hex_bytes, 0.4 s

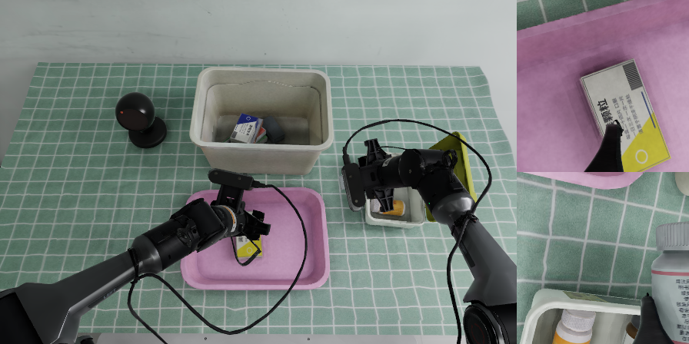R 223 719 360, -18 91 36, -21 -40 89, 35. L -32 726 271, 26 89 37, 94 -14 -31, 58. Camera 862, 0 89 46, 100 0 0

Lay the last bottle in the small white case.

54A7BE87E96B8FBA4BB4F6DA8578E1AB88B65CA6AD
